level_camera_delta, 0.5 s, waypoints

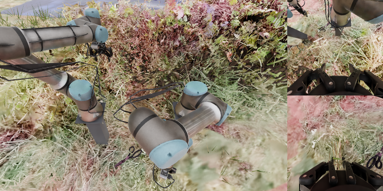R 152 1048 280, 0 100 0, -92 0 39, 33. L -276 580 858, 0 100 0, -100 0 7, 87. Camera 1437, 1 74 68, 100 -1 0

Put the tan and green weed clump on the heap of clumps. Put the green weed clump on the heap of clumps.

R384510590502508504467 L497497500500500500499
